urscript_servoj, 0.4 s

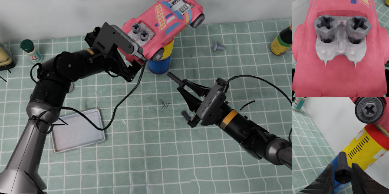R joints 19 98 -31 -25 -57 -28, 371 -80 169, 75 64 -17, 59 -53 61, 18. L joints -15 105 -91 -44 43 58, 453 58 247, 48 -60 -65, -78 -63 0, 93. Camera 91 49 953, 32 -3 -95, -10 -100 0
servoj([0.3265, 1.7078, -0.5347, -0.4391, -1.0012, -0.4808]) # right
rq_move(209) # right
servoj([-0.2668, 1.8397, -1.5847, -0.7675, 0.7532, 1.0078]) # left
rq_move(17) # left

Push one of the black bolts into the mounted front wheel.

servoj([0.1759, 1.7449, -0.6186, -0.5734, -1.0401, -0.9839]) # right
rq_move(245) # right
rq_move(43) # left
